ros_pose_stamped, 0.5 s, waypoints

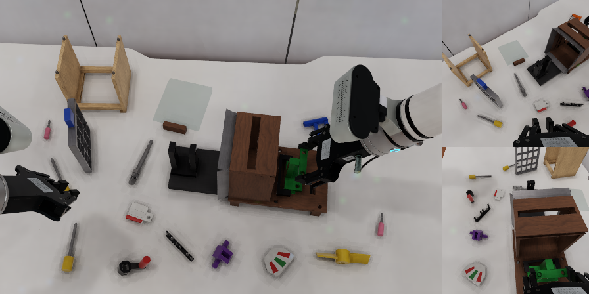R 423 -74 92, 11 50 -86, 99 -13 5, 52. L 325 273 177, 39 -28 -88, -58 -81 0, 16. Camera 94 51 776, 46 2 -89, 4 -100 0
right_pose: {position: {x: 0.4228, y: -0.0744, z: 0.0916}, orientation: {x: -0.720, y: -0.641, z: -0.215, w: 0.158}}
right_gripper: {position: 0.0522}
left_pose: {position: {x: 0.3246, y: 0.2733, z: 0.1773}, orientation: {x: 0.922, y: -0.297, z: 0.235, w: 0.075}}
left_gripper: {position: 0.0160}

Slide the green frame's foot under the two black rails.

right_pose: {position: {x: 0.4225, y: -0.0664, z: 0.0916}, orientation: {x: -0.719, y: -0.642, z: -0.215, w: 0.159}}
right_gripper: {position: 0.0386}
left_pose: {position: {x: 0.3243, y: 0.2740, z: 0.1772}, orientation: {x: 0.922, y: -0.298, z: 0.235, w: 0.074}}
left_gripper: {position: 0.0163}
